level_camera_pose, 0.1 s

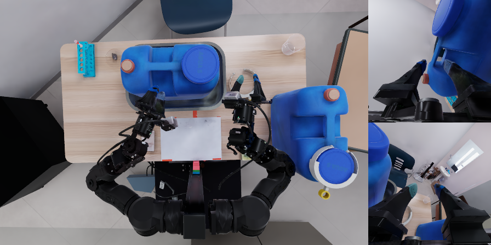R 169 798 127, 14 13 98, 79 -61 -3, 39. L -113 775 82, 34 21 92, 26 92 -31, 39. Camera 1214, -4 100 -3, 100 4 0
R542700282514513598579439497039 L472694271534521592526592469039

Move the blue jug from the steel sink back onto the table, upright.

R545705276528511596572432487038 L470698270530515594515597479038
